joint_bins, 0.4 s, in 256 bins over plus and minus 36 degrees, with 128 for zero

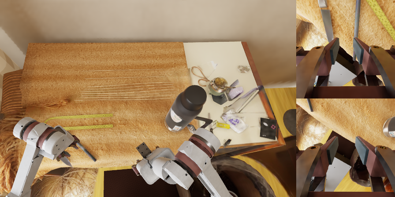R joints 153 -104 -120 -72 24 119 10, 504 2 165, 18 9 -98, 54 -84 2, 35. L joints -122 -96 115 -88 -10 119 -73, 563 265 68, 0 0 -100, 69 -72 0, 29. Camera 448 50 779, 40 -11 -91, -8 -99 9

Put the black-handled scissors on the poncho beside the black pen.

128 128 128 128 128 128 128 118 142 133 128 59 122 181 117 97
